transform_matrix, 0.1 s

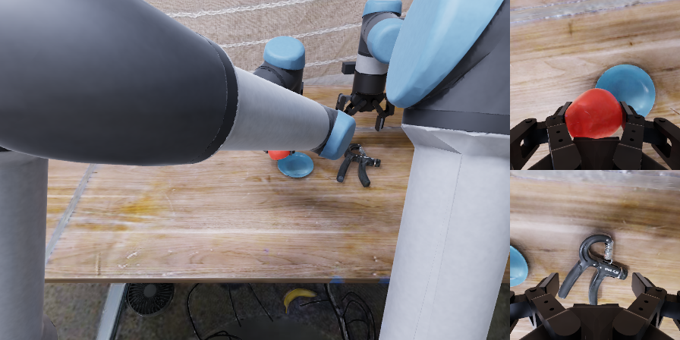R 661 -236 97, -21 -2 -98, 9 -100 0, 85. L 613 -18 77, 17 -1 -99, -12 -99 -1, 53. Camera 14 40 632, 69 1 -73, 0 -100 -1
right matrix: 0.973 0.087 -0.214 0.661 0.086 -0.996 -0.015 -0.236 -0.215 -0.003 -0.977 0.097; gripper: 0.085
left matrix: 0.978 -0.120 0.169 0.613 -0.119 -0.993 -0.013 -0.018 0.170 -0.007 -0.985 0.077; gripper: 0.053

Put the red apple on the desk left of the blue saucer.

right matrix: 0.974 0.088 -0.210 0.661 0.086 -0.996 -0.016 -0.235 -0.210 -0.002 -0.978 0.104
left matrix: 0.978 -0.119 0.170 0.612 -0.119 -0.993 -0.013 -0.013 0.171 -0.007 -0.985 0.081; gripper: 0.014
